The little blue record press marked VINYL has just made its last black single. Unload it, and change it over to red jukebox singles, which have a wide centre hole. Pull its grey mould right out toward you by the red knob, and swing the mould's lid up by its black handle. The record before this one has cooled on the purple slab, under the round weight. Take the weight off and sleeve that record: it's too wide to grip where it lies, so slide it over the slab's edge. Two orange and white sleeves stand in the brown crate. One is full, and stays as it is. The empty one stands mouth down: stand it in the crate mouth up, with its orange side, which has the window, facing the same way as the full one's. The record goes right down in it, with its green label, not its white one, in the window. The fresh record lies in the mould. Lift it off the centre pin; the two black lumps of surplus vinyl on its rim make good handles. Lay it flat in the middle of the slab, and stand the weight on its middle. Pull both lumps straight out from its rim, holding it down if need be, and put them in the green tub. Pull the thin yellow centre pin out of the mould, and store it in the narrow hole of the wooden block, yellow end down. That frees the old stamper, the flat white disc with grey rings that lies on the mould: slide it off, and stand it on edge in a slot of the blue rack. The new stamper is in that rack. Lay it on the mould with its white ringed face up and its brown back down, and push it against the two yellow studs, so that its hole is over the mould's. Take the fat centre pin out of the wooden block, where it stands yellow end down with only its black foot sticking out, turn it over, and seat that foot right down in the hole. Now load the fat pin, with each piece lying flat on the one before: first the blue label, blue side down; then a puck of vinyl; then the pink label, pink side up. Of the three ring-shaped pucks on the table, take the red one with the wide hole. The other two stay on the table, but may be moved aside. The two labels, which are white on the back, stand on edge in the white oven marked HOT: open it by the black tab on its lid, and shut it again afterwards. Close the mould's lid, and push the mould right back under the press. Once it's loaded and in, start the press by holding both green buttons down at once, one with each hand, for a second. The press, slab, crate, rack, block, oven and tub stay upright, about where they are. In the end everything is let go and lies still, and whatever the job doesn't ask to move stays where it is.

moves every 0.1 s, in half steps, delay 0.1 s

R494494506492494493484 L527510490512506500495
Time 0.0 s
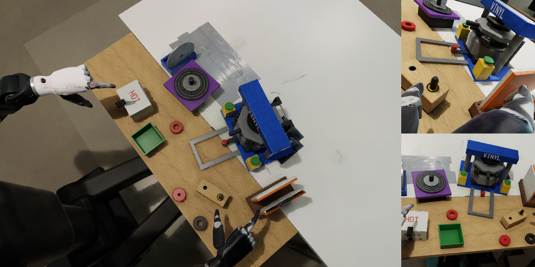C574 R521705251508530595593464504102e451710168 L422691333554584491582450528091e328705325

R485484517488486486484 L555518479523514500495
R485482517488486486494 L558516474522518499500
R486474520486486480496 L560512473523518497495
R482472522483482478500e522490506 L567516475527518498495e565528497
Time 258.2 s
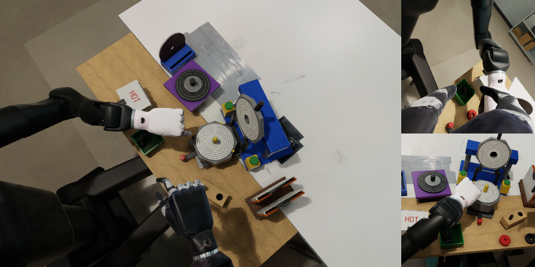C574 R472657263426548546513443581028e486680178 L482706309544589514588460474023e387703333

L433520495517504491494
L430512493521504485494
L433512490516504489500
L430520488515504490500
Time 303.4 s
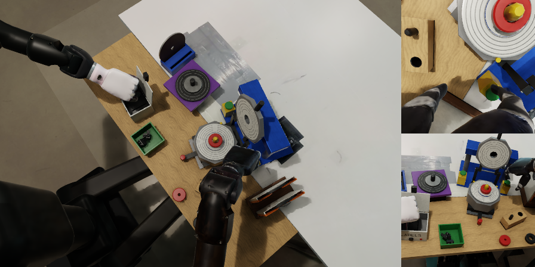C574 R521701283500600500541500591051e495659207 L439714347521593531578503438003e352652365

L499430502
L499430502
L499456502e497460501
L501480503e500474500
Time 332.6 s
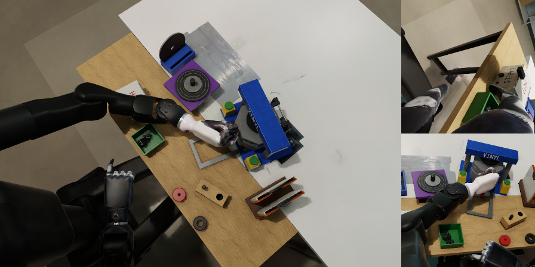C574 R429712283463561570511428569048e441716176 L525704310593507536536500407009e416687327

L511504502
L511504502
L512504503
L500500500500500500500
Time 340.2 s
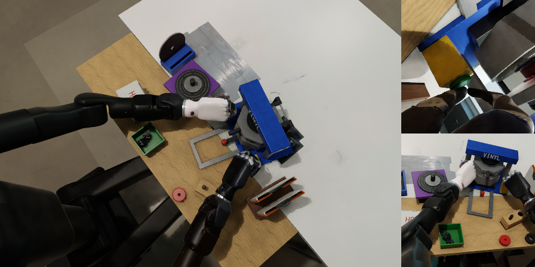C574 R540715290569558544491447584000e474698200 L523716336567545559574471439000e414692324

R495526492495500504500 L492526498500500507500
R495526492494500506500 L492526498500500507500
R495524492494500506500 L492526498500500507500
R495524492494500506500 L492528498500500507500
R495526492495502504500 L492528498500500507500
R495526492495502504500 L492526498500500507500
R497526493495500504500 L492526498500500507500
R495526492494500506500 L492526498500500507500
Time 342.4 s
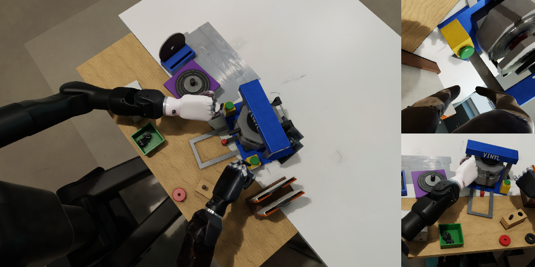C574 R530698276566562543493449586020e476695184 L506698331565549559575475439021e400695335

R500482469 L477482503e481486524
R504496489 L496496507
R503494495 L500492504
R502494497 L501492503
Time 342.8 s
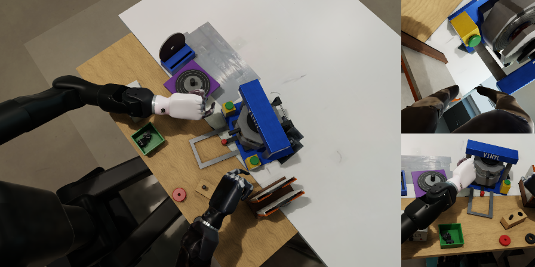C574 R529696272567561542492449586021e476694179 L503697331564549559575475438022e396694339

R504494498 L501492503
R502496497 L501494503
R501496498 L500496500
R501496498
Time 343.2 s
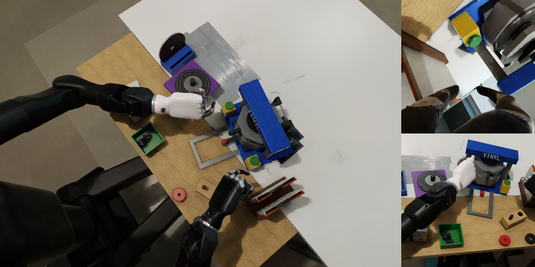C574 R529696272567561542492449586021e476694179 L503696331565548559575475439022e396694339

hold
hold
hold
hold
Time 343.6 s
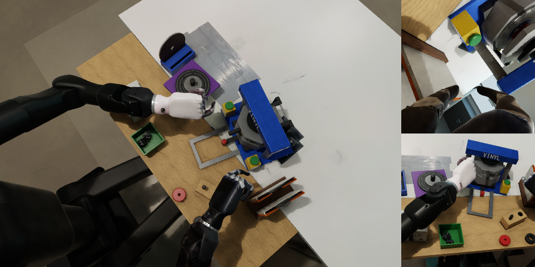C574 R529696272567561542492449586021e476694178 L503696331565548559575475439022e396694339

hold
hold
hold
hold
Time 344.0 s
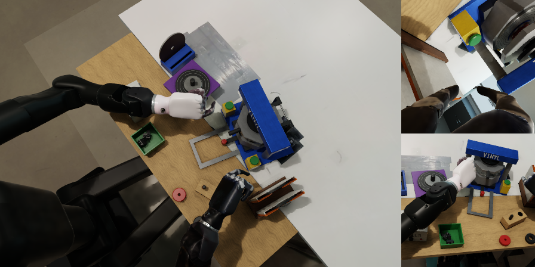C574 R529695272567561542492449586021e476694178 L503696331565548559575475439022e396694339

hold
hold
hold
hold
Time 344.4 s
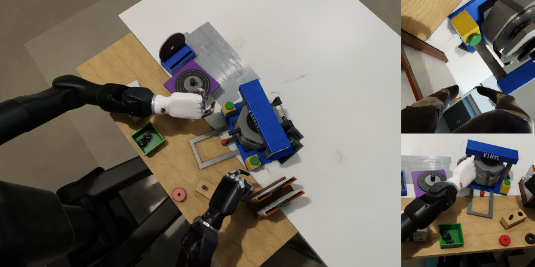C574 R529695272567561542492449586021e476694178 L503696331565548559575475439022e396694339

hold
hold
hold
hold
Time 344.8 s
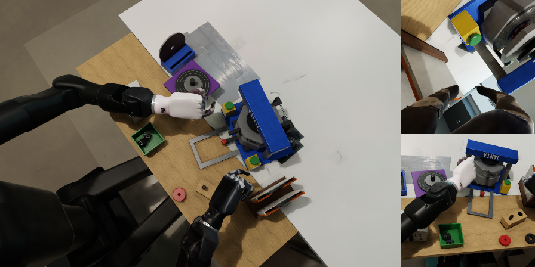C574 R529695272567561542492449586021e476694178 L503696331565548559575475439022e396694339

done
